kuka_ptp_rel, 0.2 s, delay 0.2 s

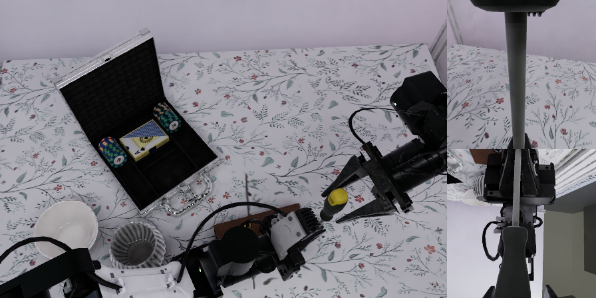R joints 16 97 86 -84 -60 81, 239 -176 246, -28 82 -50, -93 -35 -6, 41. L joints -66 134 77 48 3 1, 247 -175 103, 36 -92 -16, -93 -36 -2, 4. Camera 17 -18 811, 50 1 -87, -3 -100 -2

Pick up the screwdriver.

R: PTP_REL {A1 1.20, A2 -0.87, A3 1.01, A4 0.87, A5 3.74, A6 3.23}
R: GRIP(42.2)
L: PTP_REL {A1 0.00, A2 -0.03, A3 0.02, A4 -0.53, A5 -0.01, A6 0.00}
L: GRIP(0.0)
